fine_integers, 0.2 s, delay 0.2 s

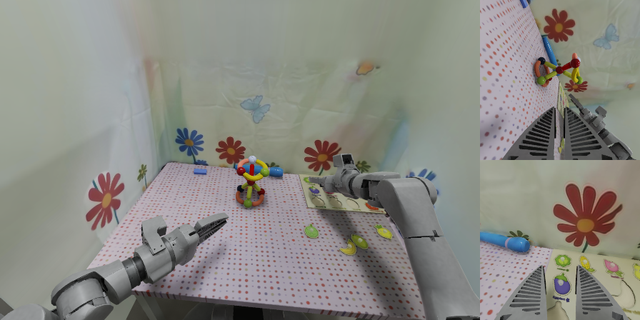R 525 -305 84, 83 7 -56, 9 -100 0, 59. L 274 77 127, 71 -66 -23, 3 -30 95, 15. Base. Camera -116 25 587, 84 0 -54, 0 -100 0
52463,-30505,8375,-27341,-1141,-14520,5896,27381,7654,12674,17702,5686,7252,1532,0,0,0

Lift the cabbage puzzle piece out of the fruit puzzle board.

55441,-30731,6999,-27444,-1224,-14248,5901,28091,5652,12213,16916,5772,6428,1513,-16,0,2
